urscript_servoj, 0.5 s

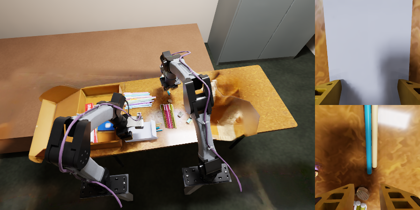R joints 13 134 115 -63 0 1, 474 -122 59, 13 4 -99, 20 -98 -1, 24. L joints -16 93 49 -42 18 73, 245 105 41, -1 -31 -95, -100 1 1, 60. Camera -128 -14 854, 53 -3 -85, -10 -99 -2
servoj([0.2249, 2.3472, 2.0103, -1.1020, -0.0080, 0.0248]) # right
rq_move(189) # right
servoj([-0.2875, 1.6194, 0.8608, -0.7305, 0.3060, 1.2749]) # left
rq_move(91) # left

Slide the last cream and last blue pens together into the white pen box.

servoj([0.2187, 2.3954, 2.0794, -1.1284, -0.0031, 0.0122]) # right
rq_move(186) # right
servoj([-0.2859, 1.6148, 0.8446, -0.7205, 0.2961, 1.2734]) # left
rq_move(89) # left
